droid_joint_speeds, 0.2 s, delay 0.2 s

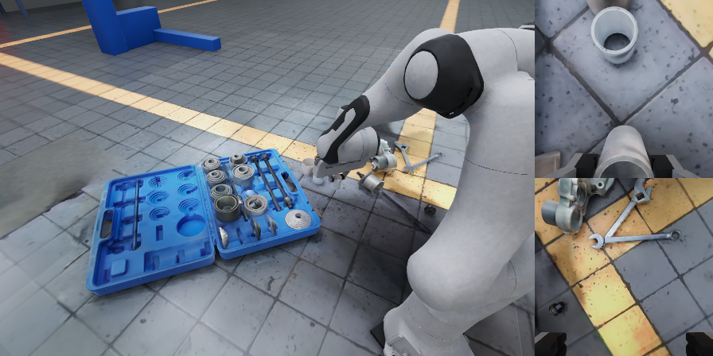R joints -1 -39 0 -158 1 119 45, 329 -306 312, -1 1 -100, -1 -100 -1, 78. L joints -13 18 -3 -134 2 152 38, 494 159 103, -1 0 -100, -17 -98 0, 34. Camera -43 746 759, 66 -36 -66, -48 -88 0

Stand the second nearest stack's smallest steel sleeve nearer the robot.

[0.00, 0.00, 0.00, 0.00, 0.00, 0.00, 0.00, 0.00, -0.05, 0.11, 0.00, 0.01, 0.02, 0.10, -0.06, 0.65]
